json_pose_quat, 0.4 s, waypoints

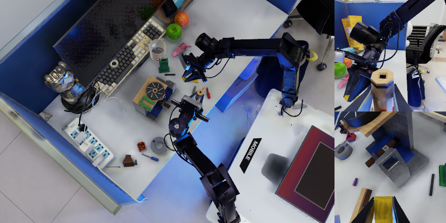R 449 -136 104, 35 72 -60, 72 -62 -31, 23. L 352 -59 208, 0 -100 0, -100 0 1, 26. Camera 269 337 1332, 14 -23 -96, -86 -50 0
{"right": {"position": [0.449, -0.136, 0.104], "rotation": [0.305, -0.838, -0.314, -0.325], "gripper": 0.023}, "left": {"position": [0.352, -0.059, 0.208], "rotation": [0.504, 0.504, -0.497, 0.495], "gripper": 0.026}}

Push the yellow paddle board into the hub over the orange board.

{"right": {"position": [0.457, -0.121, 0.126], "rotation": [0.453, -0.818, -0.139, -0.327], "gripper": 0.010}, "left": {"gripper": 0.012}}
